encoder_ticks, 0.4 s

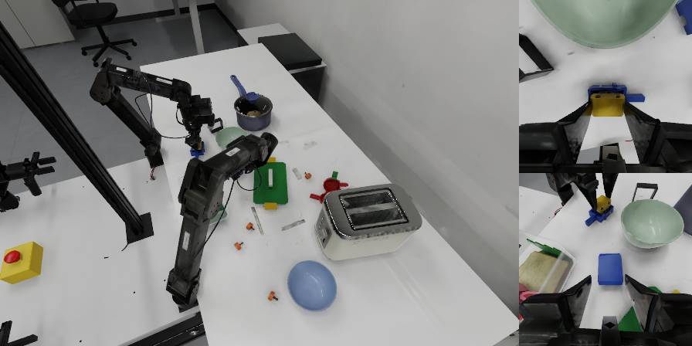R joints 38 119 97 -56 -38 -72, 286 48 56, -25 60 -76, 92 39 0, 56. L joints -15 71 50 -67 0 3, 181 251 39, 0 0 -100, -31 -95 0, 54. Camera 123 -568 798, 24 58 -78, 92 -39 0
2475,3403,3155,1412,1620,1233,56,1872,2855,2613,1281,2047,2084,54

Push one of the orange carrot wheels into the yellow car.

2471,3250,2999,1510,1678,1422,38,1870,2831,2723,1190,2106,2050,14
